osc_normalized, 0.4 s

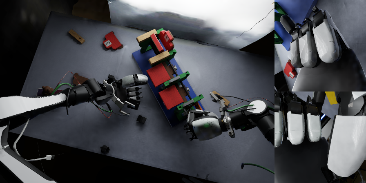R 345 -139 99, 6 5 -100, 66 -75 0, 22, tips 44 98 70, 47 50 75, 26 78 11, 41 75 -2, 54 74 -18. L 437 83 113, 89 -45 2, 0 -3 -100, 34, tips 39 -101 76, 40 -40 79, 23 -72 15, 36 -75 1, 52 -72 -12. Camera 174 47 985, 24 6 -97, 25 -97 0

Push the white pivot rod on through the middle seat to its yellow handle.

[-0.088, -0.073, -0.001, 0.002, -0.004, -0.003, 0.40, 0.000, 0.006, 0.002, 0.000, -0.006, 0.002, 0.000, 0.000, 0.000, 0.000, 0.000, 0.000, 0.000, 0.000, 0.000, 0.000, 0.000, 0.000, 0.000, 0.000, 0.000, 0.14, 0.000, 0.000, 0.000, 0.000, 0.000, 0.000, 0.000, 0.000, 0.000, 0.000, 0.000, 0.000, 0.000, 0.000, 0.000]
